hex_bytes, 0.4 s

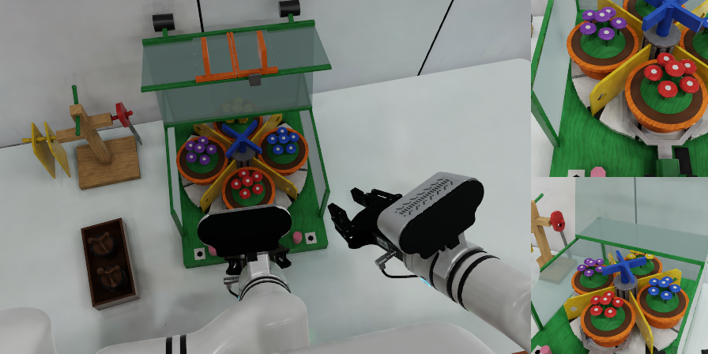R 110 624 252, -44 64 63, 82 0 58, 32. L -15 725 223, -7 84 54, 99 0 14, 30. Camera 782, 0 90 43, 100 0 0

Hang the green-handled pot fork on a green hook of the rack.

8008008008008008007D17F08028837FA7FD7FD81B
